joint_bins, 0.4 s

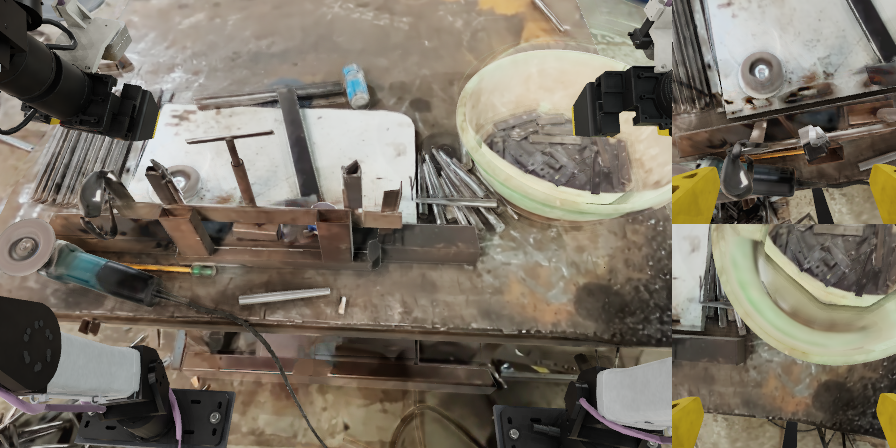R joints -7 79 97 -82 -9 -9, 289 -301 311, 46 10 -88, 8 -99 -7, 92. L joints 10 76 97 -82 7 19, 278 319 318, 48 -4 -87, -17 -98 -5, 80. Camera -146 2 712, 57 6 -82, 6 -100 -3

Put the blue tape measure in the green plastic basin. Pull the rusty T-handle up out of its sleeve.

165 162 128 158 86 147 233 110 112 123 135 137 199 134
